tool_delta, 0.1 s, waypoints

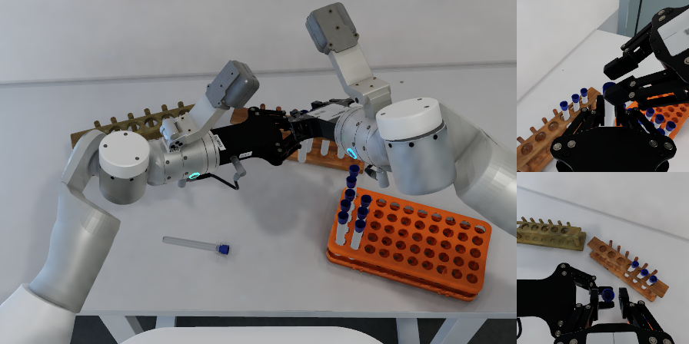R 48 618 511, -34 64 69, 90 -1 44, 25. L 42 653 515, 87 24 43, 44 0 -90, 12. Camera 878, -2 83 56, 100 3 0

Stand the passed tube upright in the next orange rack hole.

R498500509500498499475 L501501500500500500488
